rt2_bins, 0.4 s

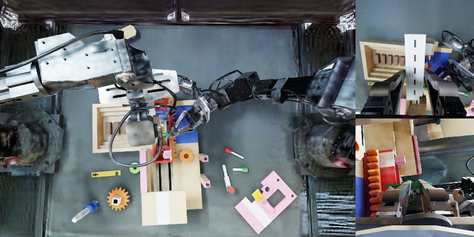R 32 9 125, -56 82 7, 13 0 99, 13. L 113 76 211, -2 1 -100, 16 -99 -1, 31. Camera 0 1 699, 12 0 -99, 1 -100 0

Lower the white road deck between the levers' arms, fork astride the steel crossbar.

0 128 128 128 128 128 128 255 103 114 127 129 126 118 255
